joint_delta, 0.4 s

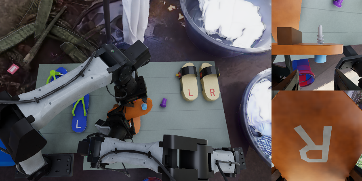R joints 83 134 96 -72 56 -11, 184 21 206, 80 -29 -53, 60 38 70, 70. L joints -49 116 101 -70 27 -61, 209 -25 283, -29 -36 -89, 23 -93 30, 44. Camera 55 3 883, 31 -3 -95, -3 -100 2

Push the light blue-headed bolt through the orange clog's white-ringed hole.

R500500502498505503459 L495498497503500495499
